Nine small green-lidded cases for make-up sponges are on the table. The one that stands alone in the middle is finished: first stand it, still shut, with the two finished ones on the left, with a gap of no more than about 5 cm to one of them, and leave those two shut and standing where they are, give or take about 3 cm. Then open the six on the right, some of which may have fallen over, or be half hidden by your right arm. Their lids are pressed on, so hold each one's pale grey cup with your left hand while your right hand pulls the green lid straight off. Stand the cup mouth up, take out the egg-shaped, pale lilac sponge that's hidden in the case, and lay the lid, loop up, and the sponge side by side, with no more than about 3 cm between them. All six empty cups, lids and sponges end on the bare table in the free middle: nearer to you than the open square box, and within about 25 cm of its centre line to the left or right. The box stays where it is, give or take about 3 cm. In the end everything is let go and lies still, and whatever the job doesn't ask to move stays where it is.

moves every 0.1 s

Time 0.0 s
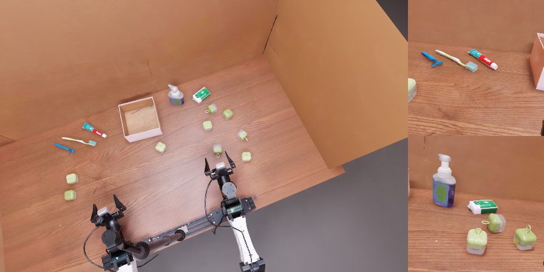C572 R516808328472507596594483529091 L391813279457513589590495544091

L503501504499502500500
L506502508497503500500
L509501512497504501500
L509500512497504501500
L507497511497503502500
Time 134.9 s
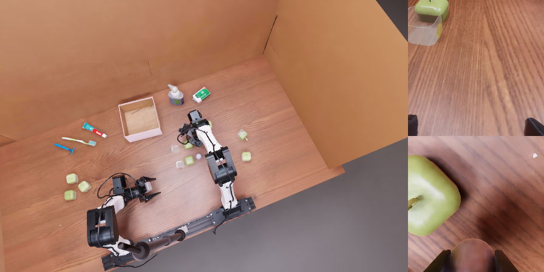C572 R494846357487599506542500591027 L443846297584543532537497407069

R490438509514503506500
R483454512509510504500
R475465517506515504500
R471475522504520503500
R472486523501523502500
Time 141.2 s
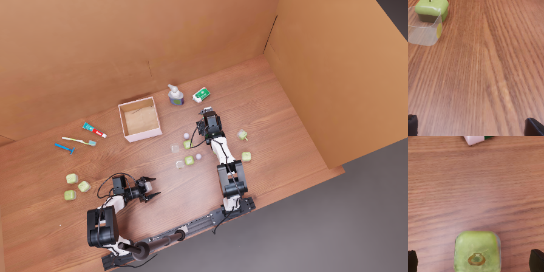C572 R507834379484577562597499526072 L443846297584543532537497407069

R504530496
R504533493496500501500
R504529493496500501500
R504523494497500501500
R504520494497500501500
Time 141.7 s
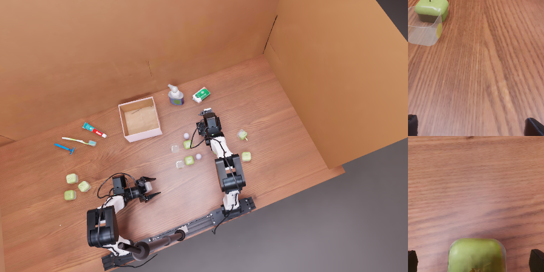C572 R507842381484577562597499525072 L443846297584543532537497407069

R504519493497500501500
R504519492497500501500
R504519492497500501500
R504519492497500501500
R504517492497500501500
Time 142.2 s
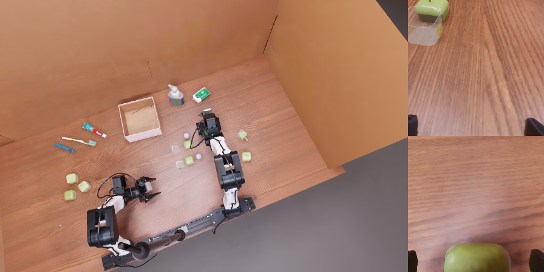C572 R506845381484577562597499525072 L443846297584543532537497407069

R504514491496500501500
R505511491497500501500
R504509491497500501500
R505509491497500501500
R504509491497500501500
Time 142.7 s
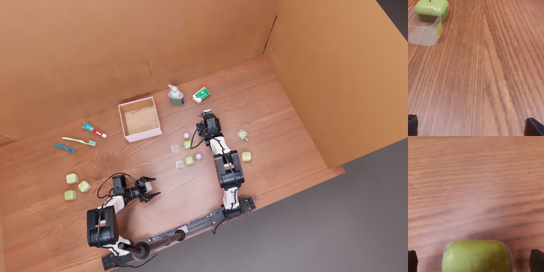C572 R507847380484578561597499525072 L443846297584543532537497407069

R504506493
R502503496
hold
hold
hold
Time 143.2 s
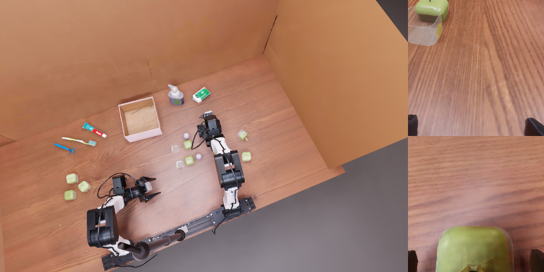C572 R507849379484579559597501526072 L443846297584543532537497407069

hold
R500498501
R501498501
R500498501
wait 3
R500498501501500500495
R500498500501500500495
R500499500500500500494
R500499499500500500494
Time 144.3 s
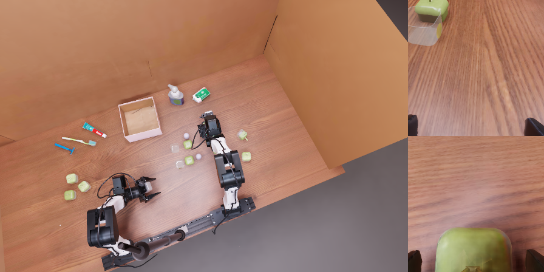C572 R507849379484578560597501525066 L443846297584543532537497407069

R500499500500500500494
R500499500500500500494
R500499500500500500494
R500499500500500500494
R500499500500500500494
